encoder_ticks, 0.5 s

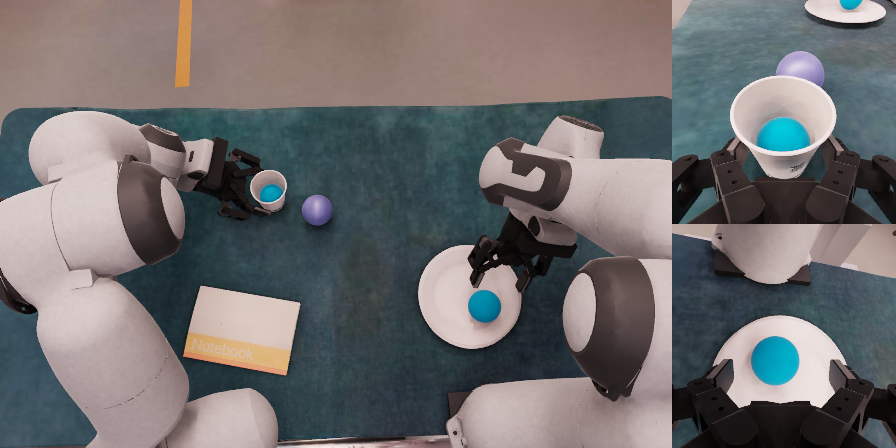R joints -5 0 -6 -153 10 114 117, 241 -263 98, -58 27 -77, 9 96 27, 85. L joints 16 32 -6 -125 -55 117 109, 467 160 36, -15 -81 -57, -98 18 0, 66. Camera 29 45 1151, 31 -2 -95, -6 -100 0
1988,2051,1980,305,2160,3344,3375,85,2226,2409,1979,628,1420,3375,3287,66

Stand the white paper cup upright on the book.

1988,2050,1980,305,2160,3344,3375,85,2225,2360,1980,612,1428,3355,3260,66
